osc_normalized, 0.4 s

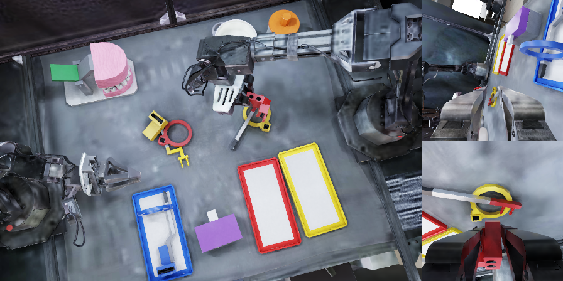R 119 -139 85, -22 -42 -88, 86 -51 3, 17. L -14 167 118, -32 -94 -15, -23 23 -95, 13. Camera -159 20 887, 24 -5 -97, -23 -97 -1

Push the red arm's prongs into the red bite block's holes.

[-0.004, 0.003, 0.010, 0.002, 0.001, -0.006, 1.00, 0.000, 0.000, 0.000, 0.000, 0.000, 0.000, 0.55]
